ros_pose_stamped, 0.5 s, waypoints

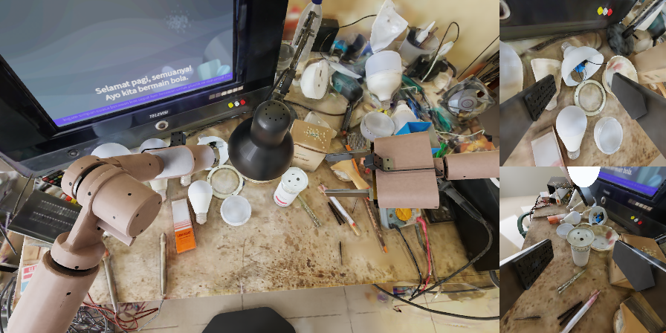R 479 -151 166, 24 81 -54, 96 -27 2, 77. L 579 129 98, 48 -42 -77, -12 -90 41, 76. Camera 263 118 683, 43 -16 -89, -13 -99 11
right_pose: {position: {x: 0.4789, y: -0.1508, z: 0.1664}, orientation: {x: -0.695, y: -0.535, z: -0.389, w: 0.283}}
right_gripper: {position: 0.0771}
left_pose: {position: {x: 0.5794, y: 0.1292, z: 0.0984}, orientation: {x: 0.941, y: -0.005, z: 0.257, w: 0.221}}
left_gripper: {position: 0.0762}

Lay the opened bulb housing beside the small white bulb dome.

right_pose: {position: {x: 0.4791, y: -0.1508, z: 0.1665}, orientation: {x: -0.695, y: -0.534, z: -0.389, w: 0.283}}
right_gripper: {position: 0.0777}
left_pose: {position: {x: 0.6527, y: 0.1429, z: 0.1201}, orientation: {x: 0.947, y: 0.250, z: 0.149, w: 0.132}}
left_gripper: {position: 0.0774}
